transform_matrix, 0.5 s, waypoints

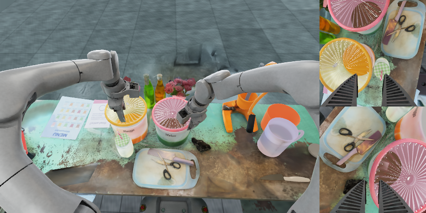R 551 -44 231, 19 15 -97, 79 56 24, 30. L 547 261 320, 15 2 -99, -98 -12 -15, 59. Camera -30 49 1036, 66 4 -75, 3 -100 -3
right matrix: -0.583 0.789 0.193 0.551 0.812 0.564 0.149 -0.044 0.009 0.243 -0.970 0.231; gripper: 0.030
left matrix: 0.120 -0.982 0.148 0.547 -0.993 -0.119 0.018 0.261 0.000 -0.149 -0.989 0.320; gripper: 0.059

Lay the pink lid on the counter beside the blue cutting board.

right matrix: -0.584 0.787 0.197 0.553 0.812 0.566 0.145 -0.046 0.003 0.244 -0.970 0.226; gripper: 0.029
left matrix: 0.120 -0.982 0.148 0.547 -0.993 -0.119 0.016 0.261 0.002 -0.149 -0.989 0.320; gripper: 0.060
